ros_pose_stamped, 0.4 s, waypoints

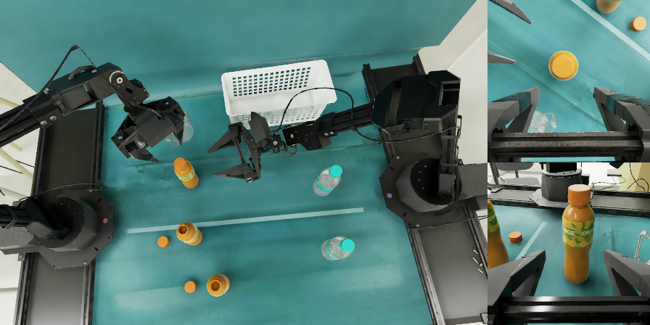R 109 76 118, -20 98 -10, 98 20 0, 55. L 119 180 203, -34 -23 -91, -58 81 1, 55. Camera -164 21 844, 34 -2 -94, -11 -99 -2
right_pose: {position: {x: 0.1087, y: 0.0764, z: 0.1184}, orientation: {x: -0.467, y: -0.574, z: -0.426, w: 0.520}}
right_gripper: {position: 0.0551}
left_pose: {position: {x: 0.1195, y: 0.1798, z: 0.2028}, orientation: {x: 0.301, y: -0.930, z: 0.058, w: 0.202}}
left_gripper: {position: 0.0551}

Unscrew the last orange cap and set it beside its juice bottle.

right_pose: {position: {x: 0.1108, y: 0.0753, z: 0.1086}, orientation: {x: -0.476, y: -0.574, z: -0.421, w: 0.517}}
right_gripper: {position: 0.0562}
left_pose: {position: {x: 0.1206, y: 0.1744, z: 0.2089}, orientation: {x: 0.295, y: -0.931, z: 0.070, w: 0.204}}
left_gripper: {position: 0.0561}
